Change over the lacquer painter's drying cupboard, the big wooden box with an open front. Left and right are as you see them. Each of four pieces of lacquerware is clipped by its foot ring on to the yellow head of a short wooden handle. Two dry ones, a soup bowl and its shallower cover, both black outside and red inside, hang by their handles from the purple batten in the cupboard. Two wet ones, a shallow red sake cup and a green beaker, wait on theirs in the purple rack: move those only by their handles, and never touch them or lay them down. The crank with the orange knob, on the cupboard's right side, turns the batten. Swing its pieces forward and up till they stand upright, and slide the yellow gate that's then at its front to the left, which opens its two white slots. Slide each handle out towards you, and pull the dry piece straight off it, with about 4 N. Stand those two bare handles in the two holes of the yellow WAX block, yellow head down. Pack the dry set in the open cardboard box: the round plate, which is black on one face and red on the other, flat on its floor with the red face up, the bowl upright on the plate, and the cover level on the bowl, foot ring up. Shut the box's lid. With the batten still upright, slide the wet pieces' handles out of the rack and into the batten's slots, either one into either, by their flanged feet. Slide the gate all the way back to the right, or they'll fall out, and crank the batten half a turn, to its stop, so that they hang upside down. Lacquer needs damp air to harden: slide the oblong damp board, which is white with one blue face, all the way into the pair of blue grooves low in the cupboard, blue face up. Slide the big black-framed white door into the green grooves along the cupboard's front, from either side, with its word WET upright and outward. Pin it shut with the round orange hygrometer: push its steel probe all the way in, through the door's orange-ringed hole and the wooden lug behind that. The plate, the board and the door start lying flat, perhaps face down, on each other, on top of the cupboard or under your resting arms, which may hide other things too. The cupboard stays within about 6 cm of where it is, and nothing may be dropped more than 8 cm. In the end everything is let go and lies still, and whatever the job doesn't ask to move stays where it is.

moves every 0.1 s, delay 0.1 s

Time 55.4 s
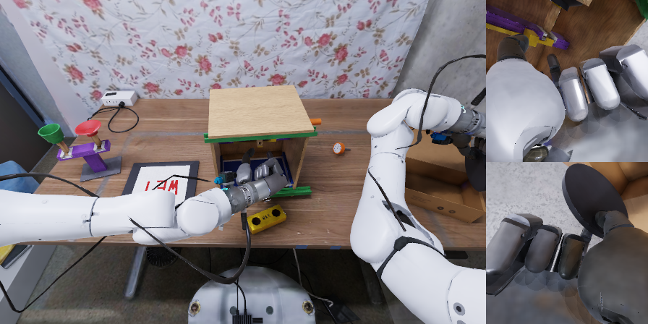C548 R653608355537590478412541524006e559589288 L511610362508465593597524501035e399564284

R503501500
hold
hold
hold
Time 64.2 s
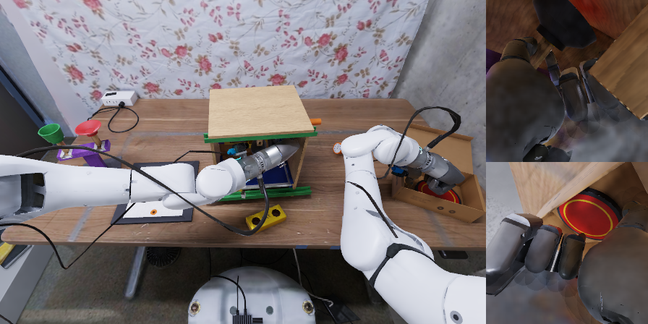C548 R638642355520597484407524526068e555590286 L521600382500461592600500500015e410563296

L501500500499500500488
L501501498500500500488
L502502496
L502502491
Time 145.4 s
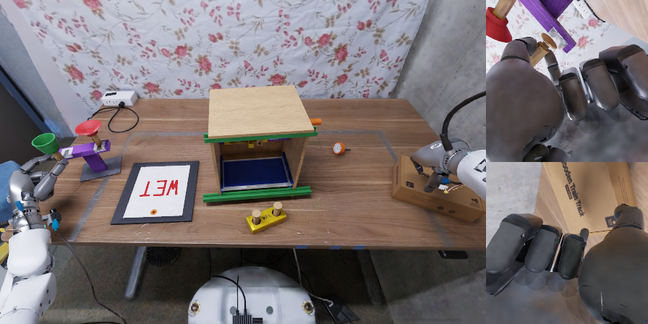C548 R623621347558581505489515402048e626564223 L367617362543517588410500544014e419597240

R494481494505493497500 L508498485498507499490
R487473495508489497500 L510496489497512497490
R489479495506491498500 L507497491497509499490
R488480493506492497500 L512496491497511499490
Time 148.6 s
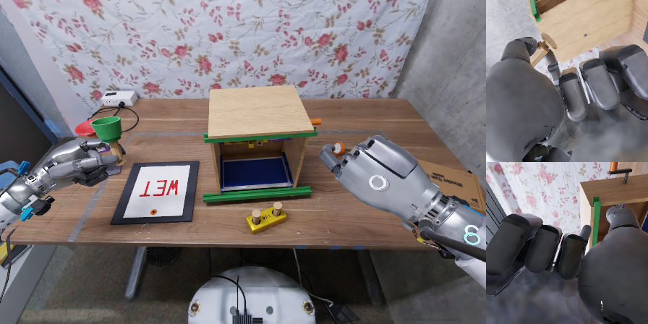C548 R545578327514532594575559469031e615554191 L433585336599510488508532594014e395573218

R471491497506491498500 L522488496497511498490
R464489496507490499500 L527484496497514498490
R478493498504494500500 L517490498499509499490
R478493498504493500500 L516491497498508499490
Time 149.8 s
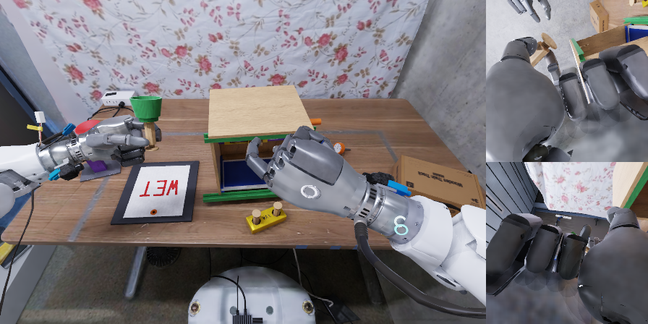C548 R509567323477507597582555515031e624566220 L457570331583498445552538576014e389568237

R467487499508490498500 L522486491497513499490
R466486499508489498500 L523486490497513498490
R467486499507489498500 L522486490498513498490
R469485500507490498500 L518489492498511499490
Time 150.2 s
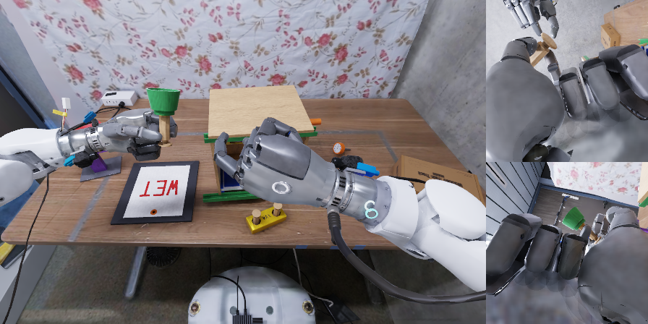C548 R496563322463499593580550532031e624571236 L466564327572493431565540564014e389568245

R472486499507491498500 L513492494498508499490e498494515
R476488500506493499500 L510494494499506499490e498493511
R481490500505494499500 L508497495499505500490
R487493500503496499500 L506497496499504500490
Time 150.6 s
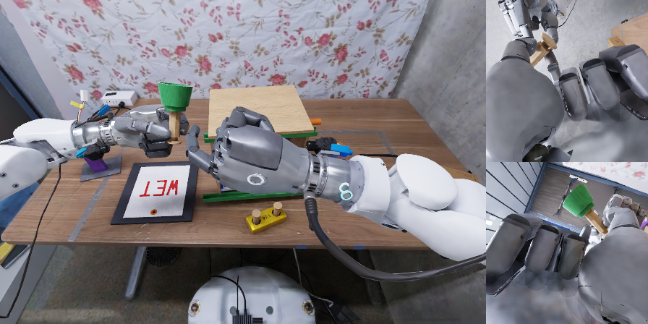C548 R485558321453492588577545545031e619578248 L471561325565490425572540557014e389567251

R490494500503497499500 L503499498
R490495500502497500500 L501499498
R491495500502497500500
R493496500
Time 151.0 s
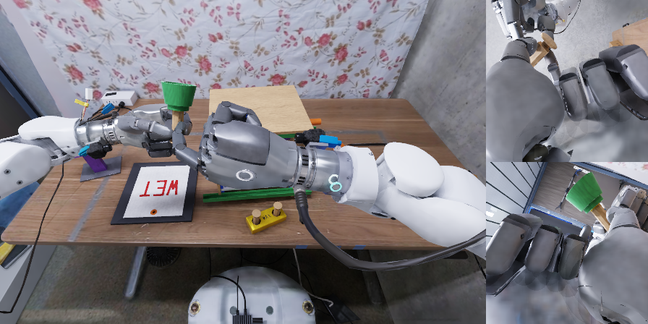C548 R481556321449490585575543550031e616580253 L472561325563490423573540555014e389566252

R493496500502498499500 Le497493501
R493496500502498499500 Le496492502
R493496501502498500500
R495498500
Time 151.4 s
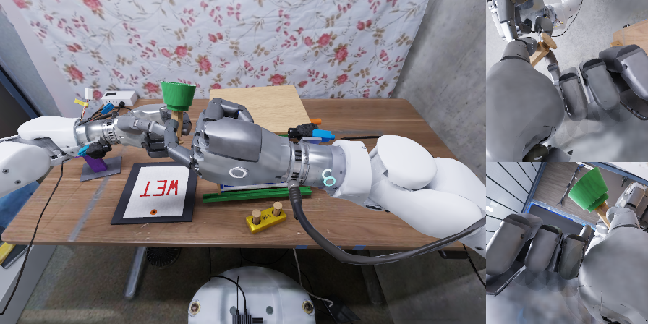C548 R478554321446488584574541553031e615581257 L472560324563490423574540554014e388565252

R498499500
hold
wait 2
R496503506
R493506510
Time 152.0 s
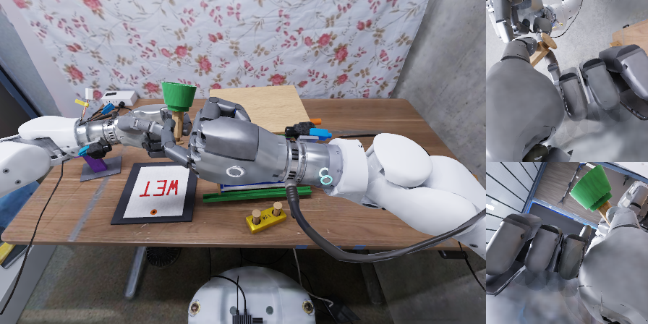C548 R477554321446487583574541554031e614582258 L472561324563490423574540554014e388564252

R494508509500500501500
R494506506
R494504506
R494502506
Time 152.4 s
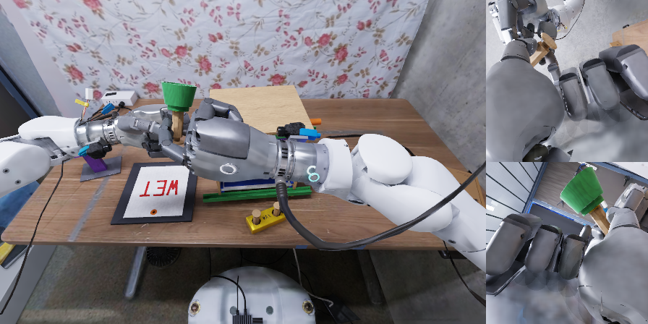C548 R475556325446487583573541554031e611585260 L472561324563490423574540554014e388564252

R495502505
R496502504500500500493
R495502505500500500493
R495502505
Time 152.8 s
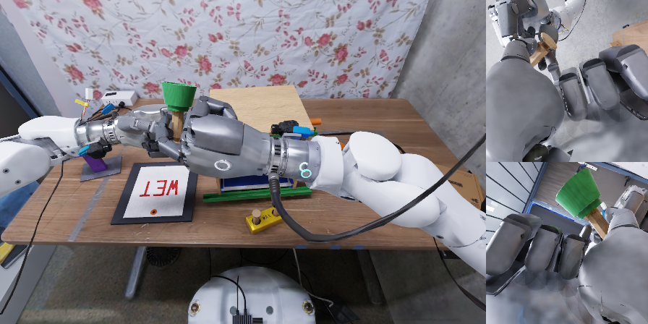C548 R473557326446487583573541554026e608586261 L472561324563490423574540554014e388564252

R497502502500500499478
R499502500500500499478
R500501500500500500490
R500501500500500500490
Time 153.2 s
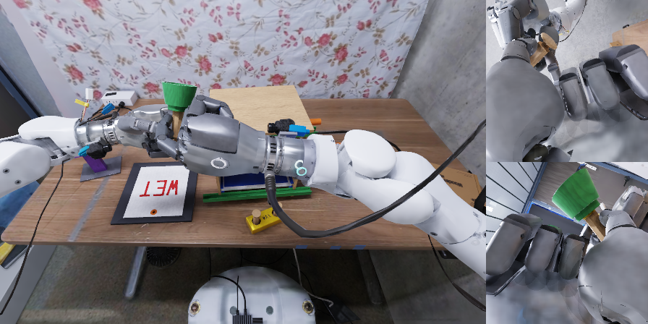C548 R472557327446487583573541554014e607586263 L472561324563490423574540554014e388564252

R500501500500500500490
hold
L500500500500500500519
L500500500500500500519
L500500500500500500512
R500502500
R500502501 L497501503
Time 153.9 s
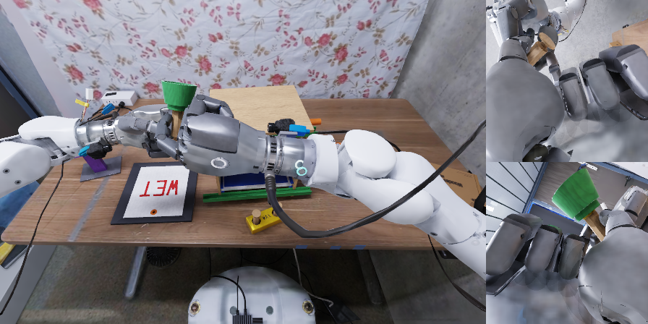C548 R472556327446486583573541554014e607586263 L472561324563490423573540554027e388565252

L495502506
L491503511
L489504513e500497511
L492505510e499495509
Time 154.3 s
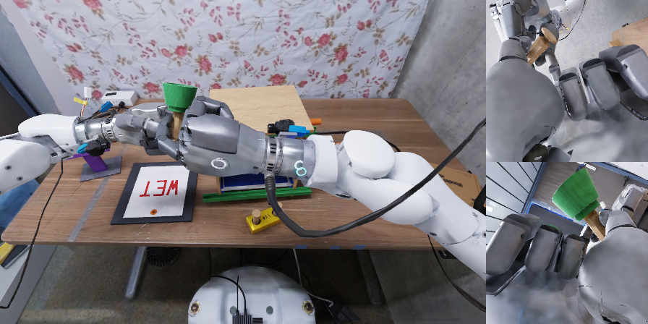C548 R472557328446487583574541554014e607586263 L469561327563490423574540554027e389565254

L493505507
L493504507
L494503508
L495503506
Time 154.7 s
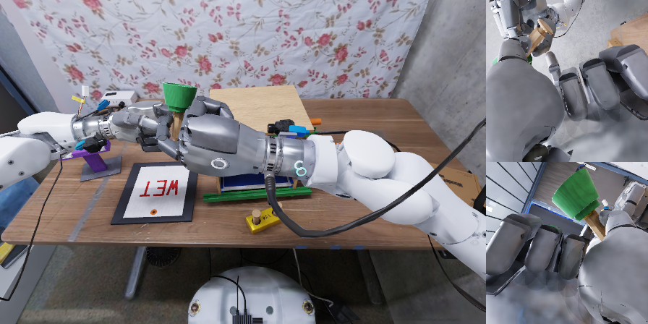C548 R472557328446487583574541554014e607586263 L466562330563490423574540555027e389564257

L496504505
L496504505
L496504505e499495506
L497503504e498493505
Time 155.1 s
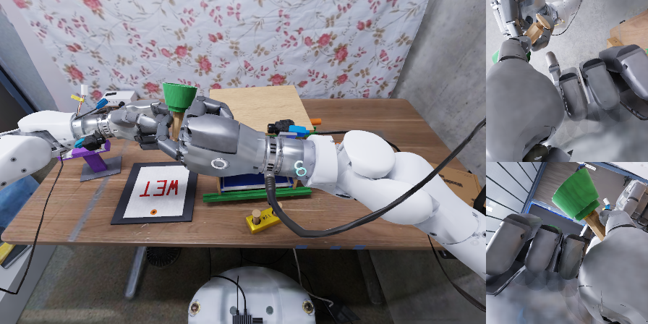C548 R472557328446487583573541554014e607586263 L465563332563490423574540555027e389565259

L498503502
L499502500
hold
hold
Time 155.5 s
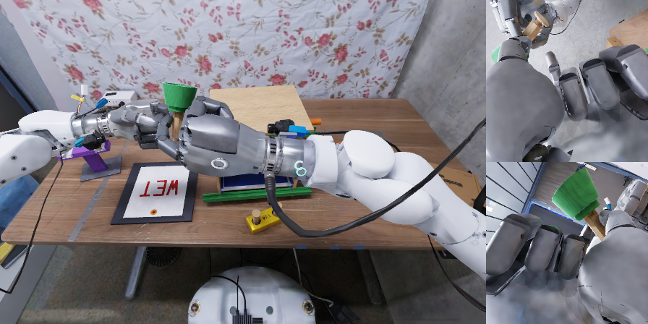C548 R472557328446487583573541554014e608586262 L464563333563490423574540555027e389563261

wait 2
R507510497503503499490 L497504502502500505500
R513521495505506498490 L493506505503500510500
R514534494505508497490 L490506508505500513500
R512537495506509496490 L489507508505501515500
R508532496504507497490 L491505507504501511500
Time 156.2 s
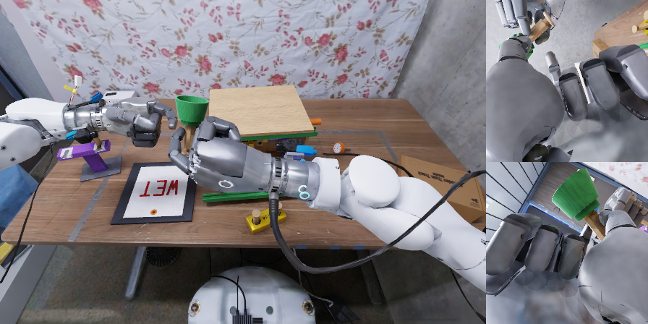C548 R477565327454480586579533551014e611586254 L461566335563503422568548556027e387559262

R502533500504507496490 L491505507504500511500
R499536504507510495490 L489509508505500515500e495482505
R497530502504508497490 L491506506504500512500
R497531503503507497490e497502501 L491506507504500511500
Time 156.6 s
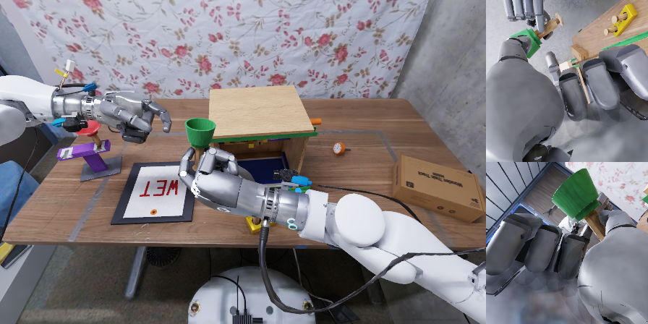C548 R478575328462473589586524544014e610587247 L457569337561517422560555559027e386554264

R500533509506509495490e497502506 L489511507505500514500
R499531507505507495490 L491506506504500511500
R507528505504507495490 L491505505504500510500
R516527508505508495490e524469550 L490509505504500512500
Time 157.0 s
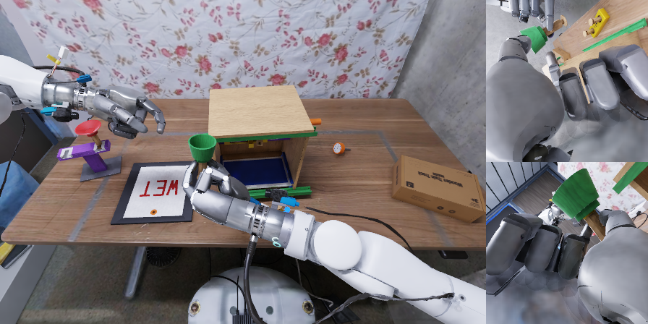C548 R479588331472468591593516534014e609588250 L453573340557533424549561563027e385549266

R515529506505506494490 L490508506504499512500
R517526503505505494490 L491507506505500512500
R523526501505505494490 L490509506505500513500
R527525503505505493490 L491508506505500512500
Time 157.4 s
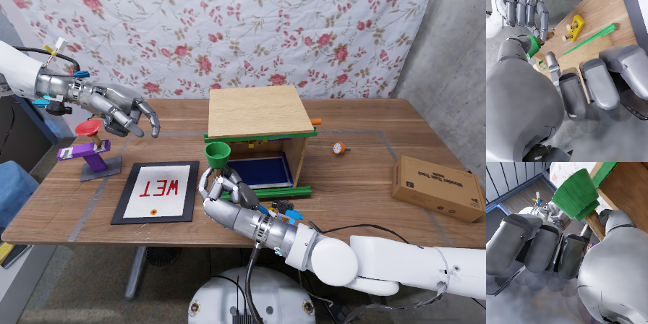C548 R486596334480463591596509525014e615575269 L448577342550546427538565566027e384545266

R529524504505507492490e498463547 L489510507506499514500
R528522504505507491490 L486513508506499516500
R513515515502503494490 L486512507506500516500
R502507530 L488510507506500515500
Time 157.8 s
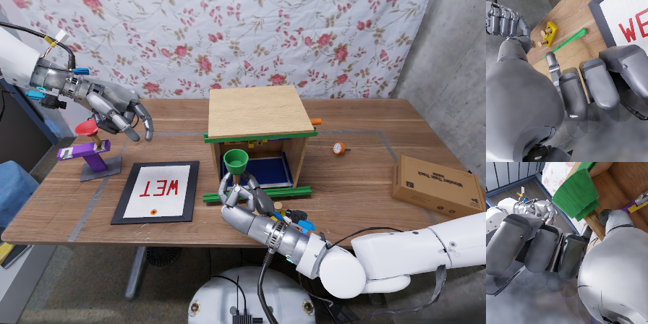C548 R495602336486459590599501516014e615564285 L444581344540560430525566571027e383542266

R499499530 L491507505505500511500
R499497532e491491518 L491508505505500511505
R498498535e489490520 L489511506506500514505
R499497531 L491508505505500511500
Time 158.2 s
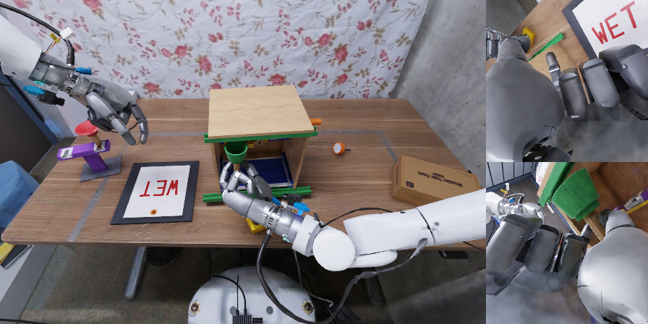C548 R495604349485460590599499516014e611561292 L438586347526572436511564576030e383539265

R500497531 L490508505505501512500
R498496534 L486512506507501516500e500501498
R500494525 L493507504505501510500
R500492519 L494507503505501510500
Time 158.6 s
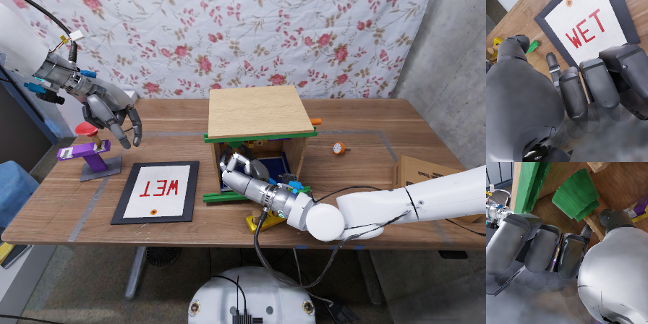C548 R494603361485459590599499516014e608558296 L433590349511581442500559581031e382538264

R499491518e495490510 L487512505506501515500
R499489520e495489511 L486513505507501517500
R499490517 L486512506507502517500
R500497508 L486512506508503517500
